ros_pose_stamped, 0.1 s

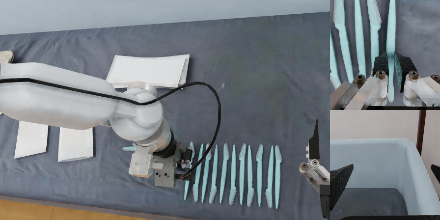R 373 -273 373, 100 3 3, 3 -100 -3, 97. L 391 54 17, -4 -11 -99, 1 99 -11, 10. Camera 149 -199 858, 41 34 -84, 16 -94 -30
right_pose: {position: {x: 0.3728, y: -0.2729, z: 0.3733}, orientation: {x: -0.697, y: 0.003, z: -0.717, w: 0.021}}
right_gripper: {position: 0.0974}
left_pose: {position: {x: 0.3913, y: 0.0540, z: 0.0172}, orientation: {x: -0.008, y: -0.998, z: 0.053, w: 0.022}}
left_gripper: {position: 0.0099}

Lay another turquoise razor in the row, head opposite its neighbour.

left_pose: {position: {x: 0.3924, y: 0.0529, z: 0.0150}, orientation: {x: -0.010, y: -0.998, z: 0.053, w: 0.022}}
left_gripper: {position: 0.0000}
